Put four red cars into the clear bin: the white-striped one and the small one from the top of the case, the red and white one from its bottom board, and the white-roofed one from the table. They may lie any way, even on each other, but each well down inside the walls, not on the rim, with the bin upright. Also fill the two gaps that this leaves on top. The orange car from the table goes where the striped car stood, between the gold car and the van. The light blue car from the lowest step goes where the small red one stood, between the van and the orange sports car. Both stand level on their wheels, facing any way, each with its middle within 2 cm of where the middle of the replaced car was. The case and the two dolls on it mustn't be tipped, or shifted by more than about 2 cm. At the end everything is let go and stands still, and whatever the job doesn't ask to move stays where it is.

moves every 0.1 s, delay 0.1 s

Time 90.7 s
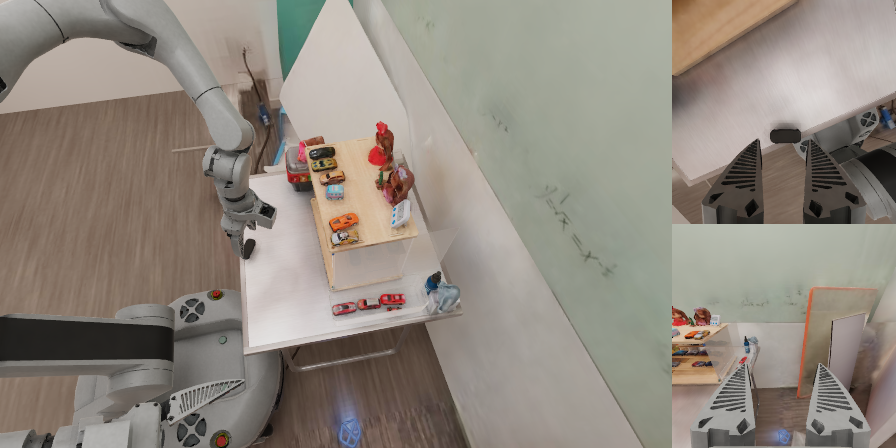C558 R461667254592537516517499402119e300615245 L433731373489599503474500404082e409585414

L502500498
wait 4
L499510499
L498521499
L496526499
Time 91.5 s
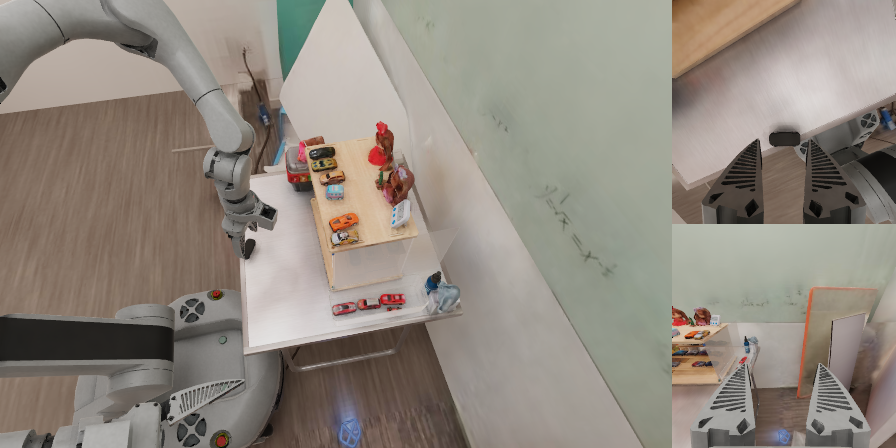C558 R461667254592537516517499402119e300615245 L434735372490599502473500404082e410587413

L495527500
L496517500
L497507500
L498501501500500501466
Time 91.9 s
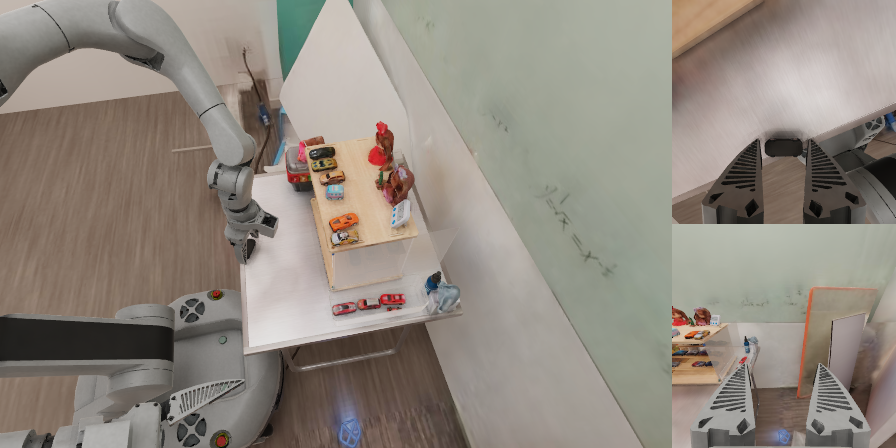C558 R461667254592537516517499402119e300615245 L433741372490599502474499404082e411591411

L499500501500500501466
L498500501500500501484
L497500501500500501485
L497500501500500501485
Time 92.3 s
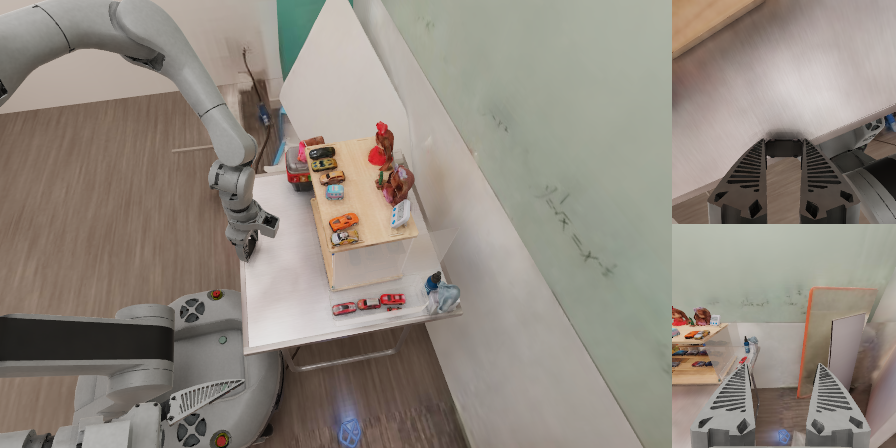C558 R461667254592537516517499402119e300615245 L433741372490599502474499404064e411590411

L497500501500500501485
L497492501
L497484501
L499472502
L502464503
L502476503
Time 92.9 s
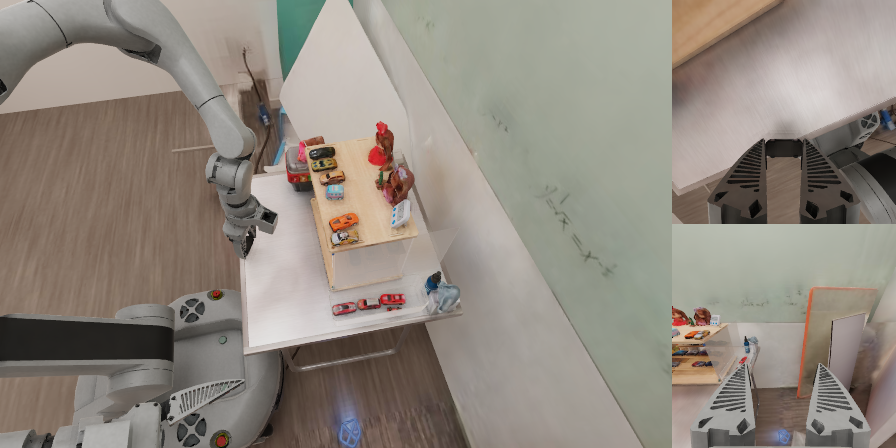C558 R461667254592537516517499402119e300615245 L433732372489599502474499403064e410587413

L501490503
L498498501
L497499501
L497499501
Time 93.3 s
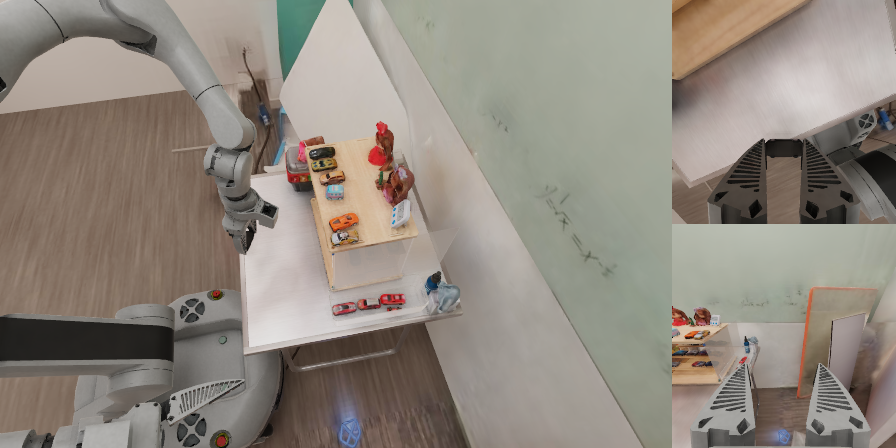C558 R461667254592537516517499402119e300615245 L434730372489599502474499403064e409584414

L497499501
L498499501
hold
hold
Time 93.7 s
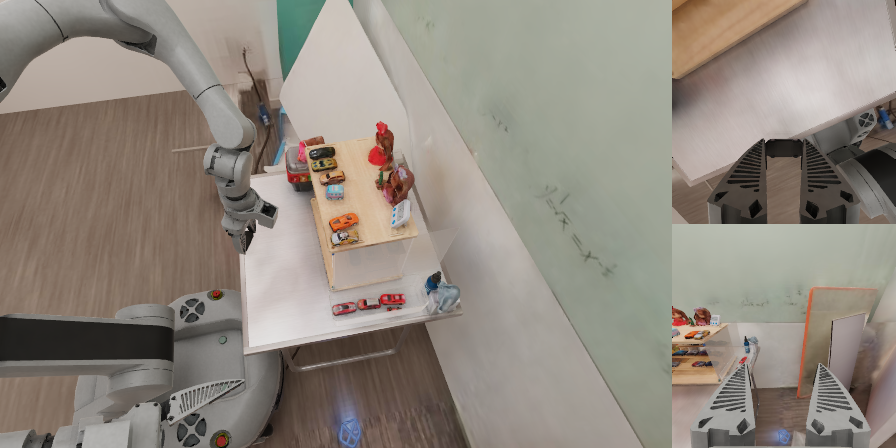C558 R461667254592537516517499402119e300615245 L434730372489599502474499404064e406584416

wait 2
L503501499497502492490
L507501499493504485490
L508500497490503483490
L508500497490503483490
L506501497490503483490
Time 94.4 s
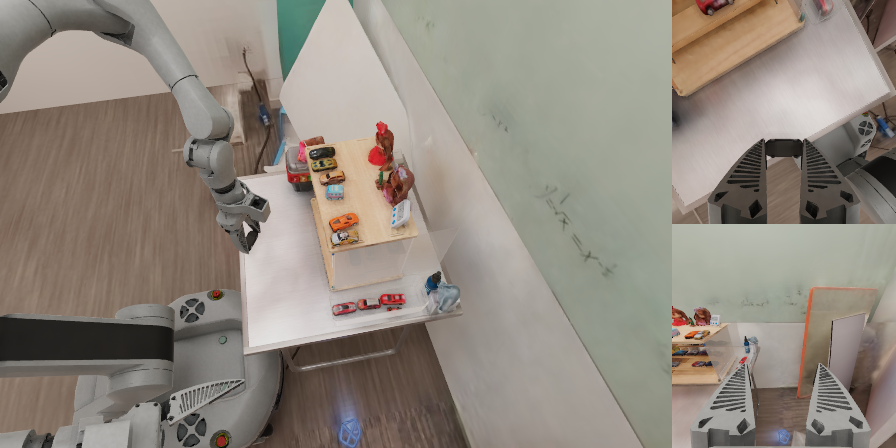C558 R461667254592537516517499402119e300615245 L438730372512599492465496406064e393585425

L505500497490503483490
L506500498490502484490
L506500498490503484490
L506500498490503483490
